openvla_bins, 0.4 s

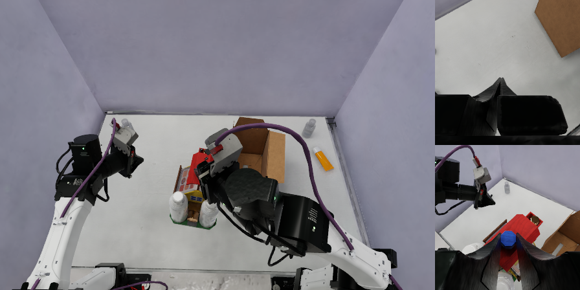R -36 52 561, -59 -53 61, 80 -46 38, 20. L -250 45 828, 52 -33 79, 81 47 -34, 0. Camera 980, -1 -56 -83

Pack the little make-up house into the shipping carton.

157 119 136 128 131 128 0 128 128 128 128 128 128 0
